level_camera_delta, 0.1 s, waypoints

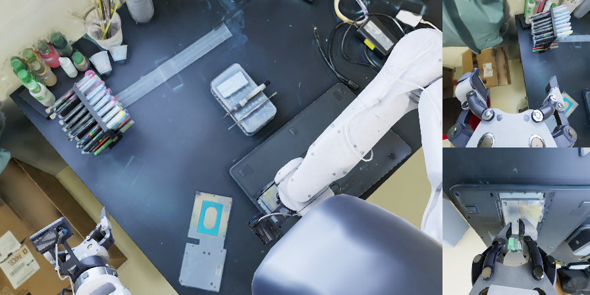R 161 1224 127, 0 100 0, -64 0 77, 13. L -296 1047 53, -44 59 67, 83 -1 56, 121. Camera 1264, 0 98 20, 100 0 0

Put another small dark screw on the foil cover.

R507455510501499501539
